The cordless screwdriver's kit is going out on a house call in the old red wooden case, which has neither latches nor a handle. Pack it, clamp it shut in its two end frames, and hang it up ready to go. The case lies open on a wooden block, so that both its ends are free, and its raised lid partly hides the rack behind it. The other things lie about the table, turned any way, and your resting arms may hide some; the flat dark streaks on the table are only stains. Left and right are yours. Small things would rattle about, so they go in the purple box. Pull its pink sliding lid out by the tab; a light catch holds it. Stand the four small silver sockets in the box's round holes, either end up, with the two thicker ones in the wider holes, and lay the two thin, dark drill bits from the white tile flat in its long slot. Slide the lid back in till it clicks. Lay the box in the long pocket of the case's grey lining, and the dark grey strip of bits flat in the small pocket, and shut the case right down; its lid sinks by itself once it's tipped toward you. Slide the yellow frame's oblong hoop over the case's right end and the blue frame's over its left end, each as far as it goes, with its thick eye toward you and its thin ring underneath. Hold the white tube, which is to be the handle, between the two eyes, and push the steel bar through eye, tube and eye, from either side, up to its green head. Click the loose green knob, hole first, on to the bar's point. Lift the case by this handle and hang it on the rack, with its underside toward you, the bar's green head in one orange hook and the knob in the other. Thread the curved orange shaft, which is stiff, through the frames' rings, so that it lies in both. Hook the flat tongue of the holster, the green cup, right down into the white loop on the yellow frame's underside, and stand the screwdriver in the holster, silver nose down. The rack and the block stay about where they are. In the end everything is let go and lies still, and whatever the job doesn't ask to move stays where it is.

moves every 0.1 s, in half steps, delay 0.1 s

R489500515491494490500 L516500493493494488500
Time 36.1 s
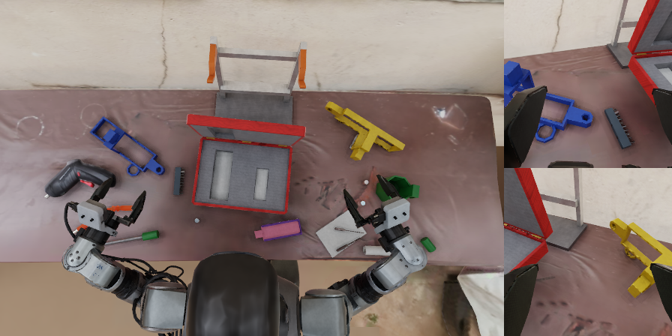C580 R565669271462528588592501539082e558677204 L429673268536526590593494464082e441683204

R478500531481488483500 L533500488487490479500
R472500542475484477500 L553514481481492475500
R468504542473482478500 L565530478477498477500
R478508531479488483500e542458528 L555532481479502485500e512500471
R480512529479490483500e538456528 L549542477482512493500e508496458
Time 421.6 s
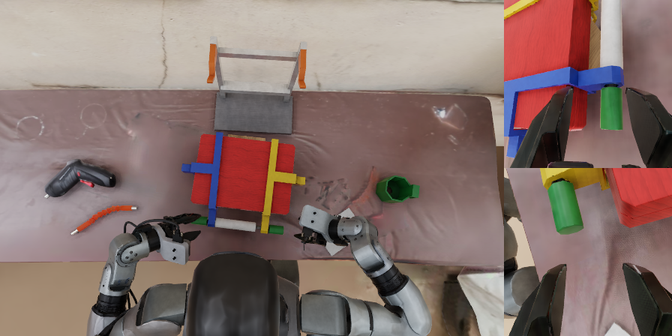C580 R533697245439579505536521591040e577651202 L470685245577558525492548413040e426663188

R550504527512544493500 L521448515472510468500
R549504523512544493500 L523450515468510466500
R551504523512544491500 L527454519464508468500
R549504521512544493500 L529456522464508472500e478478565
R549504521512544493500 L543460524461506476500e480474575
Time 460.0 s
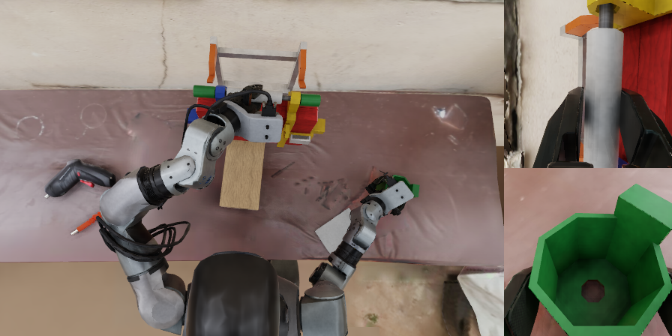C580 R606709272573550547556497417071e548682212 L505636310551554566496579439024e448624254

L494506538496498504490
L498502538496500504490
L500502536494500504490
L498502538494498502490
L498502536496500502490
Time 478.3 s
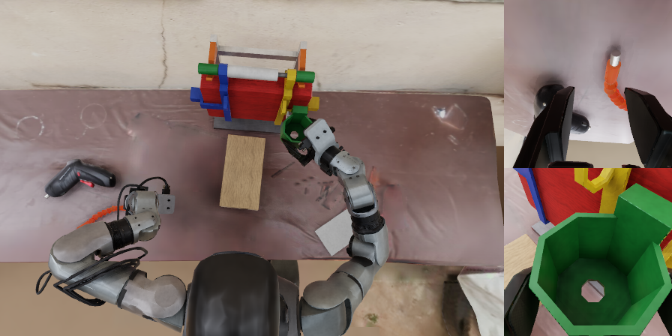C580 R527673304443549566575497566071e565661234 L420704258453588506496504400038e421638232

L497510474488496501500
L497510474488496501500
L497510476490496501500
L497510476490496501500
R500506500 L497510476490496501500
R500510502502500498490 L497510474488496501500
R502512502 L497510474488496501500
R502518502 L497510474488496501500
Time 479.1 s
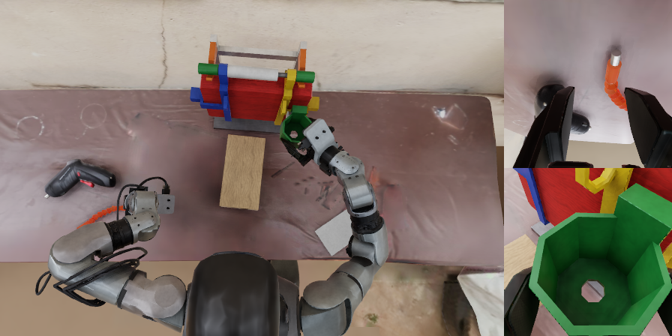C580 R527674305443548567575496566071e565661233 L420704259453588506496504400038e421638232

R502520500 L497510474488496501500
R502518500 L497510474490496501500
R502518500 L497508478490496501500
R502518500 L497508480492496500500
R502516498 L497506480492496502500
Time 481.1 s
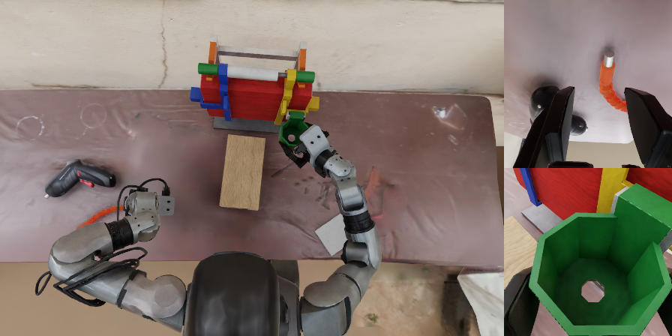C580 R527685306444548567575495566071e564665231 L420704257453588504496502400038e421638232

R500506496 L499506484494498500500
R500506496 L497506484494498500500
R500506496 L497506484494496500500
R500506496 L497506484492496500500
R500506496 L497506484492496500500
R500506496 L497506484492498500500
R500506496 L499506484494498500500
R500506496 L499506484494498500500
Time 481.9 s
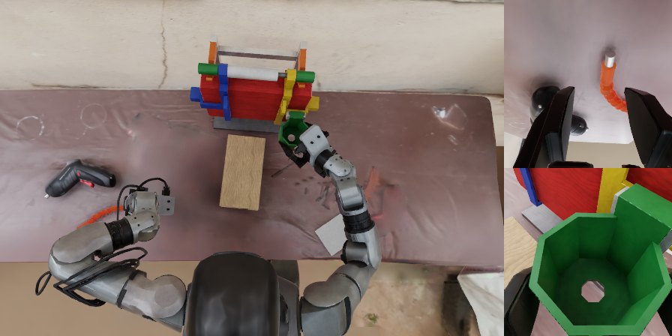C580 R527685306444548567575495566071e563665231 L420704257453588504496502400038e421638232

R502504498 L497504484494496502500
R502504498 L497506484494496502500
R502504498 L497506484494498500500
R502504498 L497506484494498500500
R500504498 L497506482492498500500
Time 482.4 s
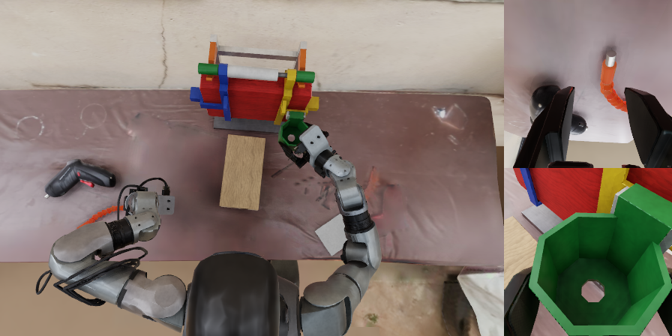C580 R527685306444548567575495566071e563666231 L419704257453588504497503400038e421638232

R502504498 L499506484492498500500
R502504498 L499506484492498500500
R500504498 L499506484494498500500
R500500500 L497506484494498500500
L497506484494498500500
L497506484492498500500
L499506484492498500500
R500500500500500500514 L491522478490496503500
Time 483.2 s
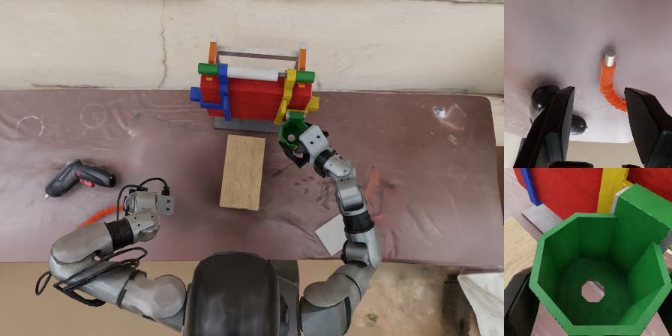C580 R527685306444548567575495566071e563665231 L419704257453588504497502400038e421638232

R500500500500500500511 L483536475488494503500
R500500500502500500509 L477542475488492503500
R500494502 L479538481490494501500
R511482489 L481536485494496500500
R523466477 L481536485494498500500
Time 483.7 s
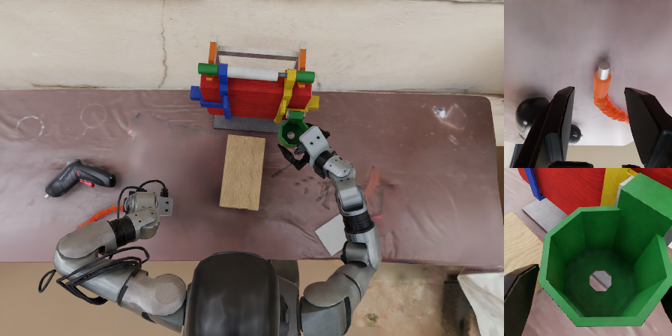C580 R527686305444549567575496566081e564665230 L417711256452588500498499400038e421641233

R536454466502500500500 L487524485494498500500
R534446462 L491514484494498500500
R546456459504504502500 L495506484494496500500
R554466455504506504500 L497506482494496500500
R546474467506506504500 L497506482492496500500
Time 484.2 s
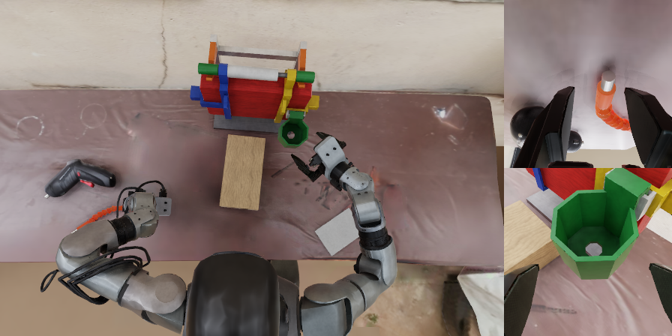C580 R536681296446552566576496565081e570662222 L415714256452588500498499400038e421643233

R548468471508506504500 L497506482492496500500
R554470467508506502500 L497506480492496500500
R566472462508508502500 L497506482494498500500
R566470462510508501500 L499506482494498500500
R568470462510508501500 L497506482494498500500
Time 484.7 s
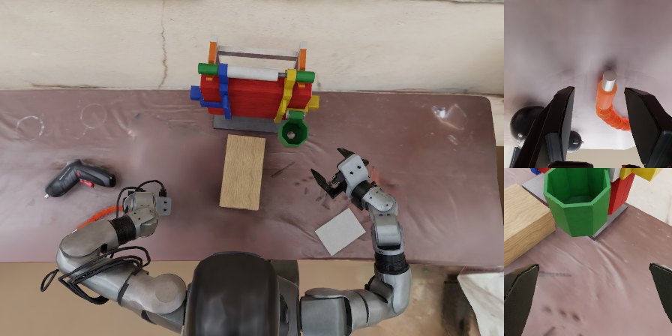C580 R549680286449552569579497561081e574660210 L415714256452588500498500400038e421643233

R566468464510508499500 L497506480492496500500
R543472480510506499500 L497506480492496500500
R539476484508506500500 L497504480492496500500
R537482482506504500500 L497504482494498500500
R541486480504506500500 L497506482494498500500
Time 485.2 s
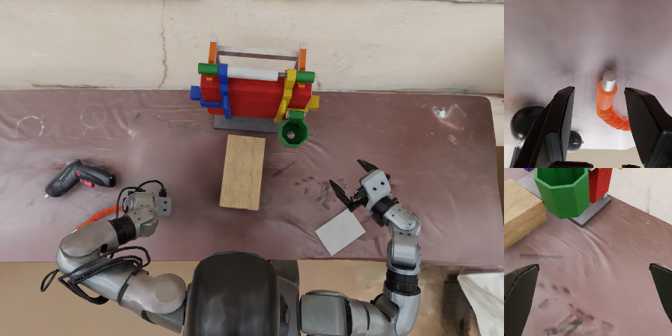C580 R559677279452550572582496558081e575658201 L415714256452588501498500400038e421643233

R537486484506506500500 L497506482494496500500
R529488488506506500500 L499506480492496500500
R526490491506504498500 L499506480492496500500
R524490491 L497506480492496500500
R524492491 L497504480492496500500
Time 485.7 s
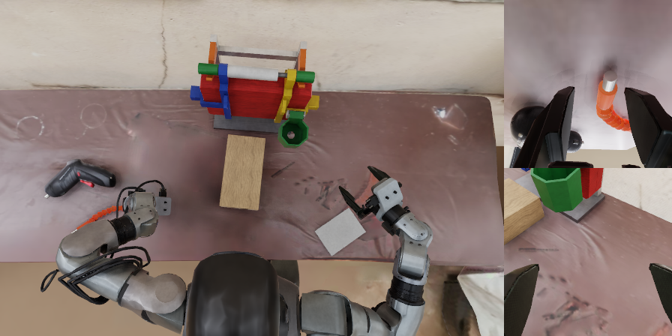C580 R564675275452548574583496556081e574657197 L415714256452588501498500400038e421643233

R522492493502504498500 L497504482494498500500
R522494493 L497504482494498500500
R522494493502506500500 L497504482494498500500
R518494495 L497506480492496500500
R514494497 L497506482492496500500
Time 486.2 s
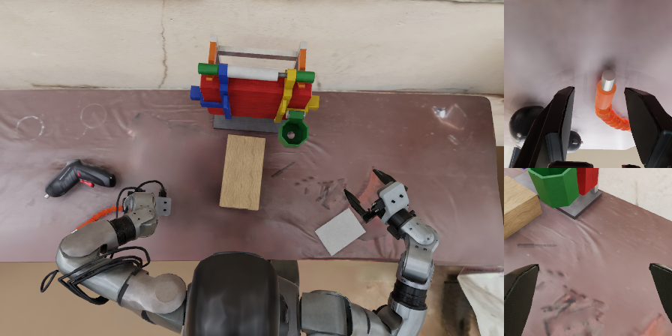C580 R567675273453548574584497555081e574656195 L415714256452588500499500400038e421643233

R510496499 L497506482492496500500
R510496499 L499506482494498500500
R508496500 L497504482494498500500
R508496500 L497504482494498500500
R508496500 L497504480492496502500
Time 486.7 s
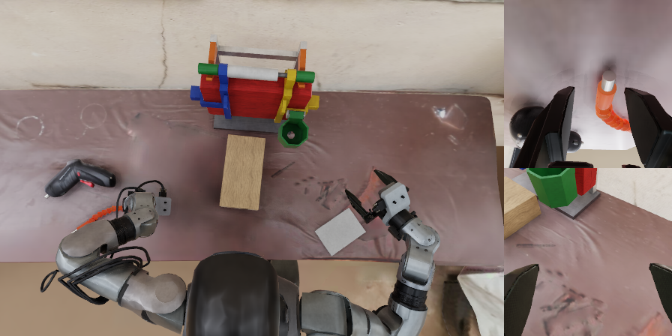C580 R567675273454548574584497554081e574657195 L415714256452588500498500400038e421643233

R508496500 L497506480492496500500
R508496500 L497506480492496502500
R508496500 L495504482494496500500
R506496500 L497504482494498500500
R506496500 L495504480492496500500
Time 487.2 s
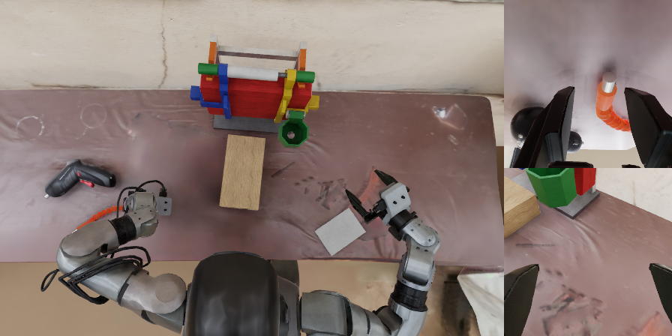C580 R567675273454548575584496554081e574656195 L415714256452588500498500400038e421643233

R506498500 L497506482492498500500
R506498500 L497506482492498500500
R506498500 L497506482494498500500
R506498500 L497504482494496502500
R506498500 L497504482494496502500
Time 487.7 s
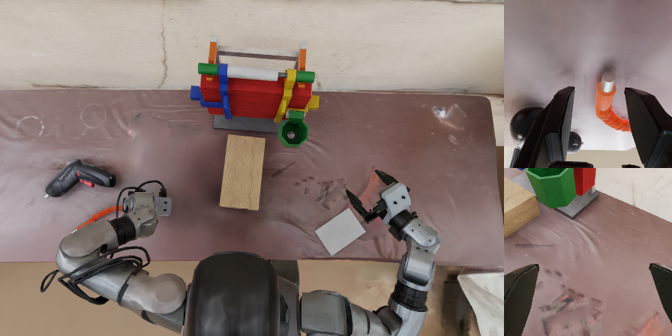C580 R567674273454548575584496554081e574656195 L415714256453588500498499400038e421643233

R506498500 L495504480492496502500
R504498500 L497506480492498500500
L497506482492498500500
L497506482494498500500
L495504482494496500500
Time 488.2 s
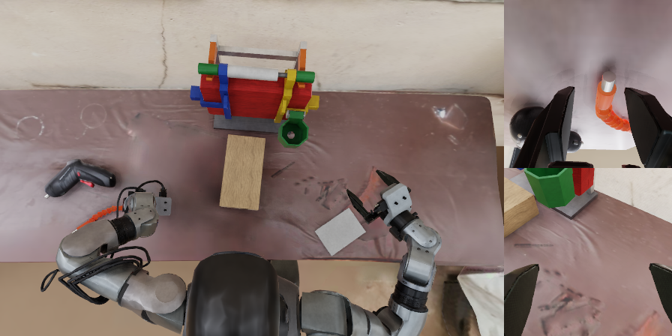C580 R568674273455548575584496554081e574656195 L415714256452588500498499400038e421643233

L497504482494496500500
L495504480492496500500
L497506482492498500500
L497506482492498500500
L497504482494496502500
L497504482494496502500
L491504478494496502500
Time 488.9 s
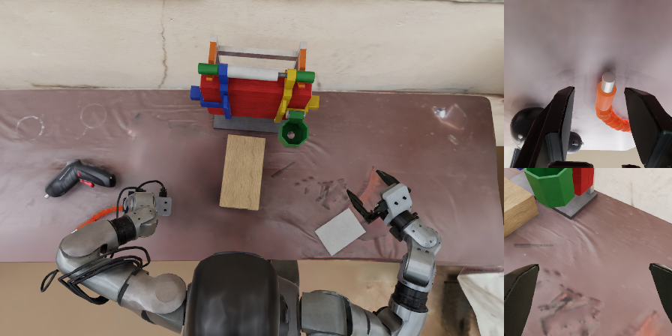C580 R568674273455548575584496554081e574656195 L415714256452588500498500400038e421643233

L489506475492498500500
L491508474492498500500
L495508476492498500500
L497506478492498500462
L497506478492498500462
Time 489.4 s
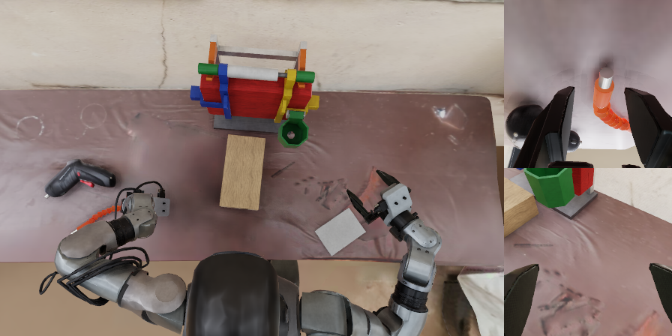C580 R568674273455548575584495554081e574656195 L414714256452588500499500400031e421642232

L497506478492496500476
L497506480492496500487
L497506480492496500487
L497506480492498500487
L497506480494498500490
L497506480494498500490
L497506480492496500490
L497506480492496500490
L497506480492496500490
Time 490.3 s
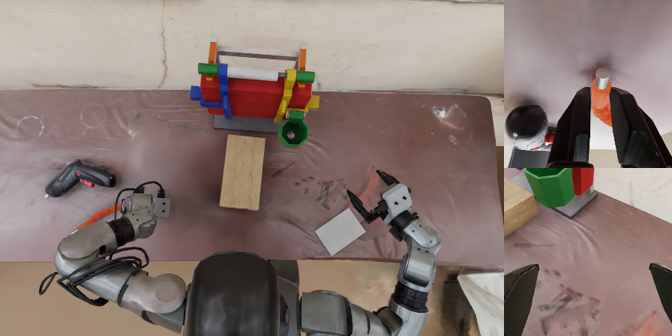C580 R568674273455548575584495554081e574656195 L414714255452588500498500400014e421642232

L497506480492498500490
L497506480492498500490
L499506480492498500490
L497506480492498500490
L497506480494498500490
L497506480494496500490
L497506480492496500490
L497506480492496500490
L497506480492498500490
L497506482492498500490
L497506480492498500490
L497506480492496500490
L499506480492498500490
L497506480492498500490
L497506480492498500490
L497506482494498500490
L497506480492498500490
L497506480492496500490
L497506480492496500490
L497506480492496500490
L501486490496494504490
L506466500502492506490
L509444520504482504490
L508436530502472500490
L511428545504464494490
L513424553507458490490
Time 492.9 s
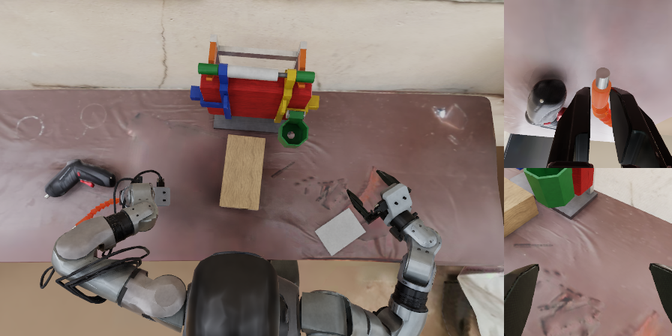C580 R568674273455548575584495554081e574656195 L416703262452588500508505400014e422639234

L519432551509456483490
L521440549511456479490
L519452545513458477490
L520460543515460473490
L520472537514462471490
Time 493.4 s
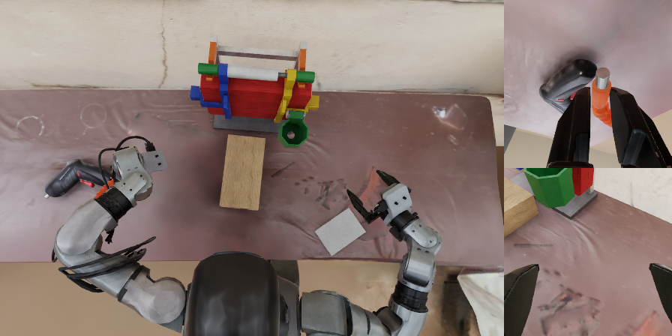C580 R568674273455548575584495554081e574656195 L420689276463593498537513408014e425634239

L520478533516464469490
L520482531518466467490
L522486529518468465490
L521492525518470465490
L521494523518472465490
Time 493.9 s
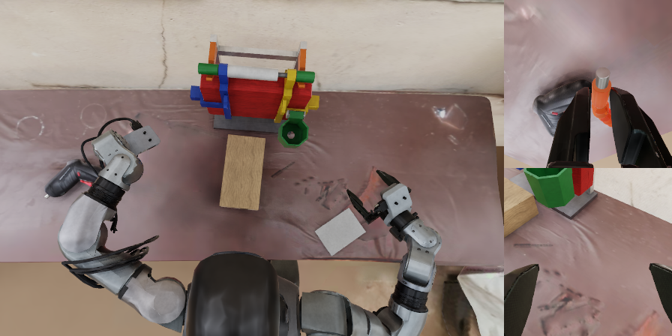C580 R568674273455548575584495554081e574656195 L424684284484599505561514422014e426634241

L521494521518472463490
L519494521518472461490
L519494521518472461490
L521494521518474461490
L521490521518474461490
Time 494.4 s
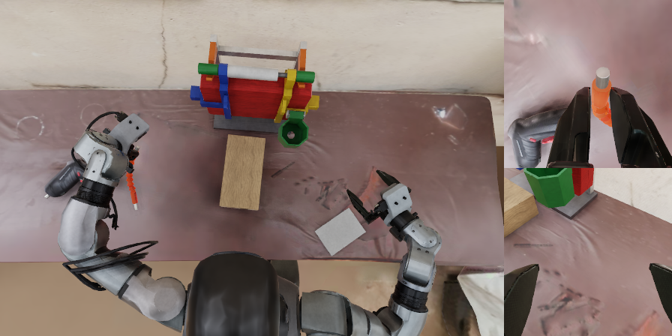C580 R568674273455548575584495554081e574656195 L428682289507598519578506438014e425636240

L519490519518476459490
L521486521520476459490
L519484523520476459490
L523480525520478459490
L521476525522478459490
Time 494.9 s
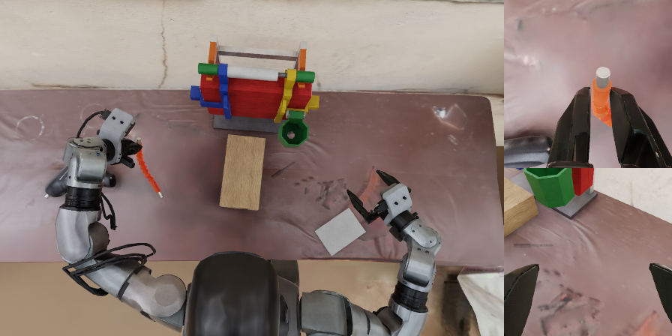C580 R568674273455548575584495554081e574656195 L430681294527589536588492454014e424639238

L521474525522480459490
L519470525522480459490
L520466527522480459490
L520464527522480457490
L518460529524480457490
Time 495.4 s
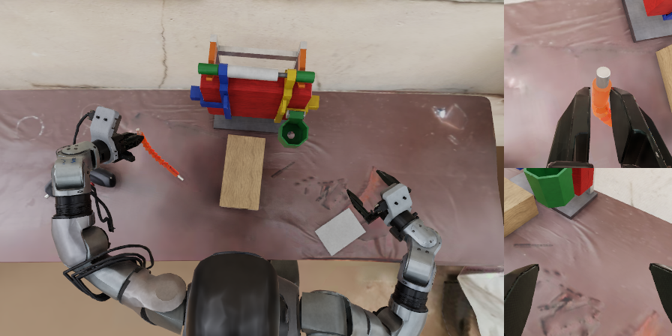C580 R568674273455548575584495554081e574656195 L432677299541574554591473467014e422642235

L518458529524480457490
L520456531524480459490
L520450533526482458490
L518446533528482458490
L514444531528482458490
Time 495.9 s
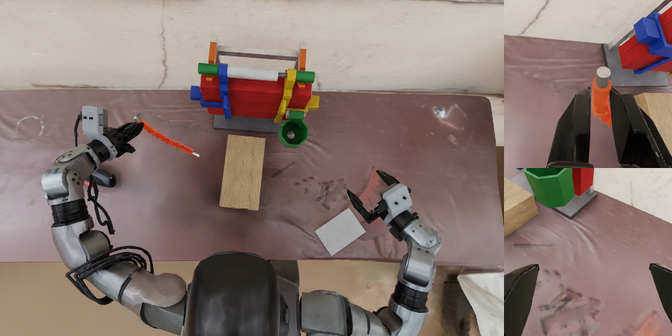C580 R568674273455548575584495554081e574656195 L434670306547552571585453477014e421646233

L514440531530482458490
L514438529532484460490
L513442525534486462490
L509436524536488462490
L507444516538492464490
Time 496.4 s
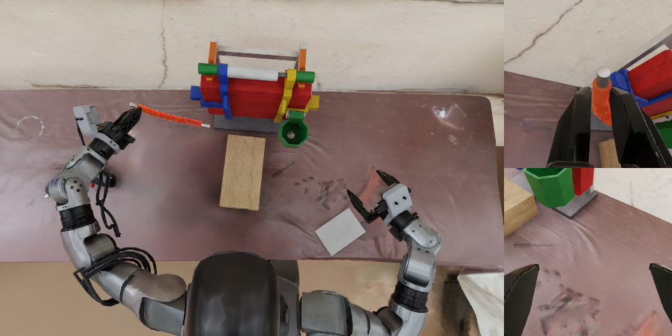C580 R568674273455548575584495554081e574656195 L435662312546524586573436479014e422653231

L507448512540494466490e518552499
L506462504540498470490e522554499
L502470500543502476490
L492474496529500488490
L500488496514502495490
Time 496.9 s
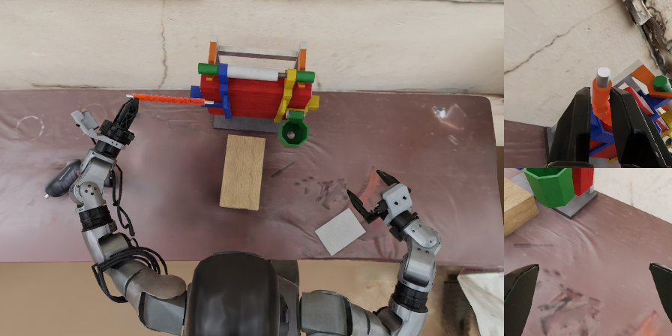C580 R568674273455548575584495554081e574656195 L436655315543490590559428463014e425663230

L504492494506502500490
L506492494
L508492494504504498490
L508492496504506498490
L508492496504506498490
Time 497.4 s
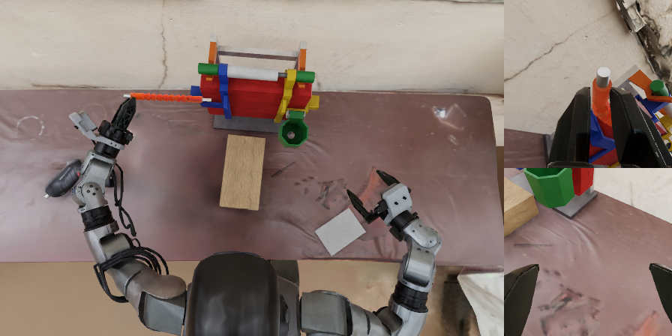C580 R568674273455548575584495554081e574656195 L435655315542486590559429462014e426664230

L508494496
L510494495
L510494495
L510494495
L512494495
L512494495
L510494495
L510492495
L512494495
L510494495
L510494495
L512494495
L510494495
L510494495
L510494495
L510494495
L510494495
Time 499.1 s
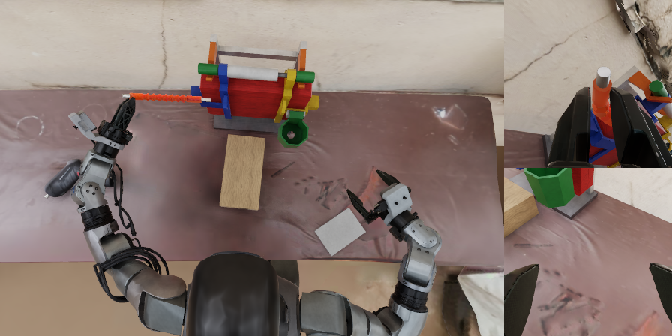C580 R568674273455548575584495554081e574656195 L435655315542486589558429461014e426663230

L510494495
L508494498
L504496498
hold
hold
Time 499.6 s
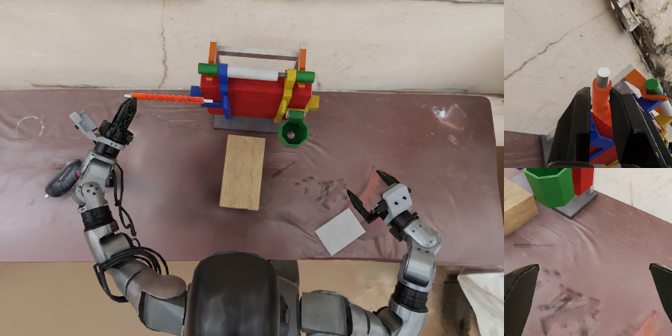C580 R568674273455548575584495554081e574656195 L436654314544485589557429459014e426663230

hold
hold
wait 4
L510502501502502498490
L522500503504504496490
L530500504506504496490
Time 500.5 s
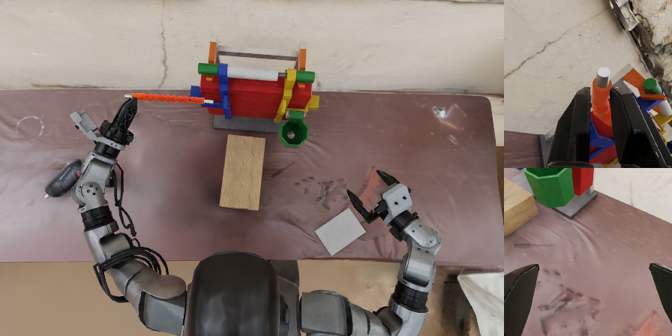C580 R568674273455548575584495554081e574656195 L437654314545484588556429459014e426664230

L532500504506504496490
L528500502
L524502501
L522502501
L514498501
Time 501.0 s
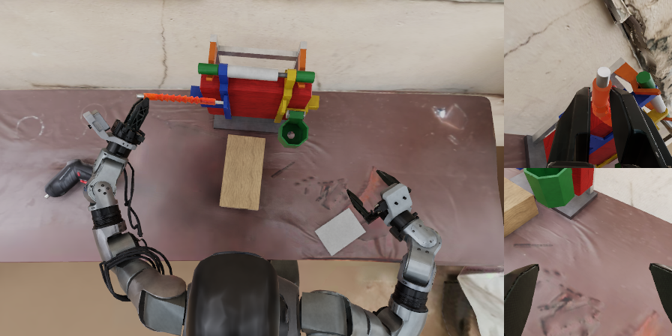C580 R568674273455548575584495554081e574656195 L443654314547481586554428455014e428666231

L512498501
L512500501
L514500501
L514502501
L512500499
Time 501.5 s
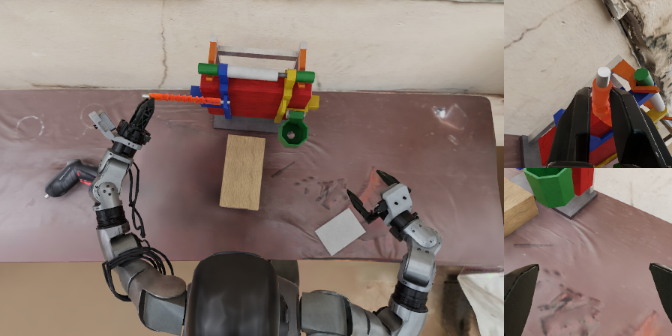C580 R568674273455548575584495554081e574656195 L446654314546481586554429455014e429668230

L506500500
hold
hold
hold
L512500503
L522500503502500496490
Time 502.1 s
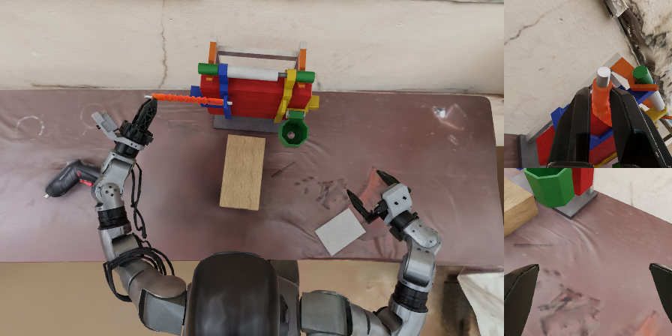C580 R568674273455548575584495554081e574656195 L447654314546481587554429455014e429669230

L532498500
L532498498
L534498496
L534498496500498502490
L534496496502498504490
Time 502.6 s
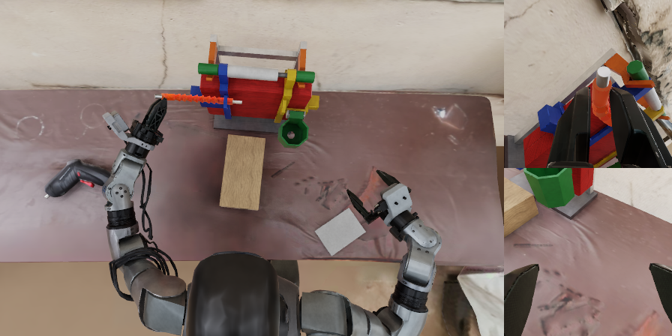C580 R568674273455548575584495554081e574656195 L453654314546480586553428455014e432671230

L534496496
L532496496500498506490
L532496496500498508490
L534496496500498506490
L534498496
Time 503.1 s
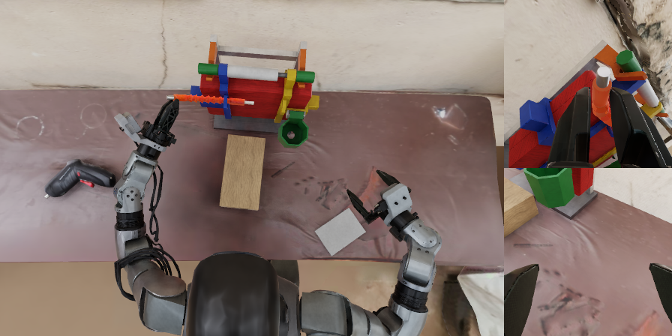C580 R568674273455548575584495554081e574656195 L460653313545480587555429455014e434674230

L534500498
L534504498
L524504499
L522502499
L520504501
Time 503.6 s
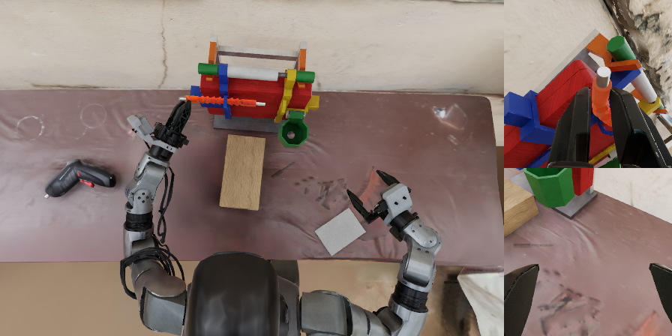C580 R568674273455548575584495554081e574656195 L466653313545480587555429456014e437676230

L522506503e520512505
L516502501502500500490e518510505
L514500501
L512498501502502500490
L516500501
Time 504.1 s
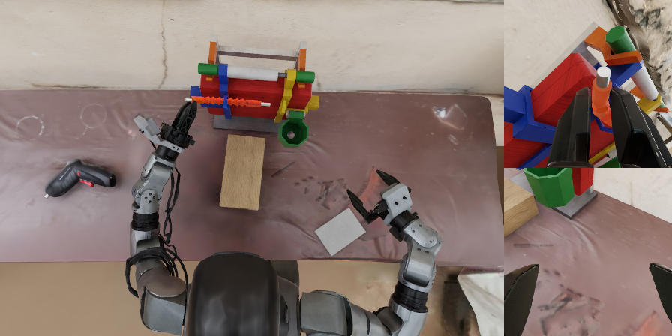C580 R568674273455548575584495554081e574656195 L469654313545480587555429456014e439677230

L520500501
L518502501
L512500501
L508498502
L506496502
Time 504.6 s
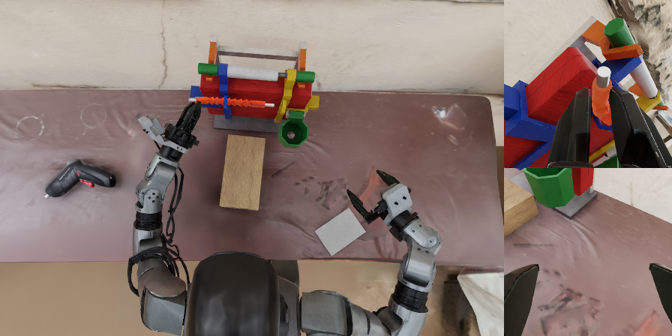C580 R568674273455548575584495554081e574656195 L471654313545480587554428456014e440678231

L506496502
L506498502
L506498502
L506498502
L506498502
L506498500
L506498500
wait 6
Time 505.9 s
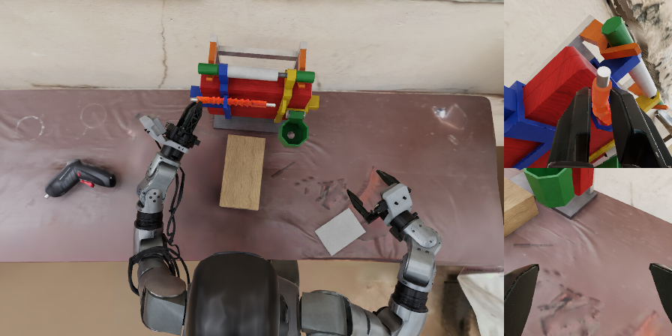C580 R568674273455548575584495554081e574656195 L472654313546480587554429455014e441678231

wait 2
L504500500500500498490
L510502499500502496490
L512502499
L512502499
L514502499500502498490
L512502499
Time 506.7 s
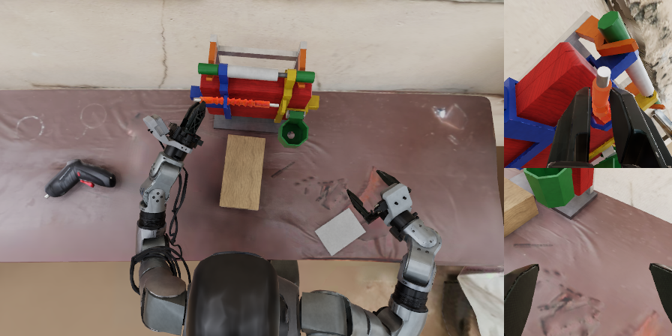C580 R568674273455548575584495554081e574656195 L474654313546479586552428454014e442679231

L514502499500502498490
L514504499500502496490
L514504499
L512506501
L512508501500502498490
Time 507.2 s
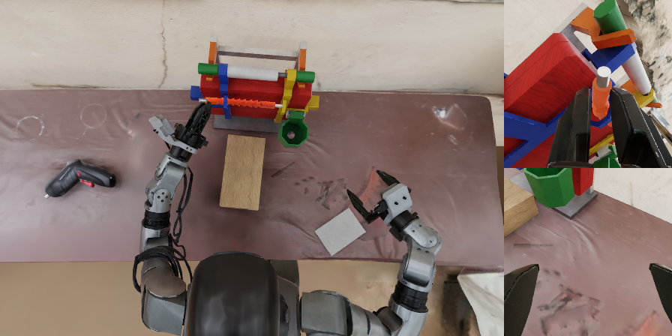C580 R568674273455548575584495554081e574656195 L477655313546478586550427454014e444679231

L512508503500504496490
L510508503
L512508503498502496490
L512510501498502496490
L512510503498504494490
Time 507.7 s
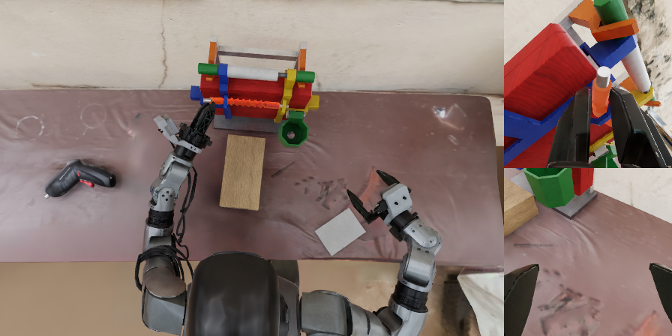C580 R568674273455548575584495554081e574656195 L479656313547477585547425453014e445680232

L512510503500504494490
L510510503500504494490
L510512501
L510512501500502496490
L510512501
